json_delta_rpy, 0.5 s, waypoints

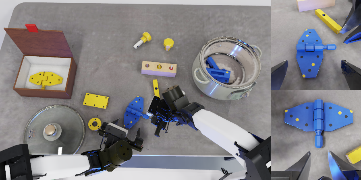R 267 -72 50, 19 46 -87, 92 -38 0, 26. L 221 25 67, 78 -33 -53, -40 -92 -1, 81. Camera 2 1 882, 41 0 -91, 1 -100 1

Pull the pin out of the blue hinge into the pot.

{"right": {"position": {"x": -0.2, "y": -0.1, "z": -0.1}, "rotation": {"roll": 0.1, "pitch": 0.0, "yaw": 0.0}, "grip": 0.30}, "left": {"position": {"x": 7.6, "y": 3.8, "z": -20.3}, "rotation": {"roll": -1.6, "pitch": -1.1, "yaw": 0.7}}}
